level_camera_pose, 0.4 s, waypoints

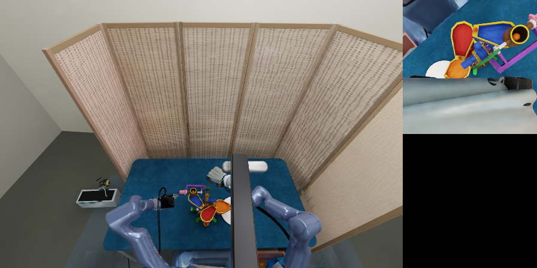R 78 930 496, -10 98 -19, -78 4 62, 21, tips -32 87 128, -31 130 131, -28 83 92, -42 84 79, -72 97 93. L -151 1025 471, 89 -15 43, -6 90 44, 29, tips 17 81 124, 15 133 127, 15 85 84, 29 85 71, 58 99 87. Camera 1302, 0 72 70, 100 0 0
R520733374490598481422504562021t500500500i500500500m500500500r500500500l500500500 L462756368589485543494590544029t500500500i500500500m500500500r500500500l500500500

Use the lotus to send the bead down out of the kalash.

R526735374490598481422504562026i500499500 L462756368589485543494590544034t500501500i500499500
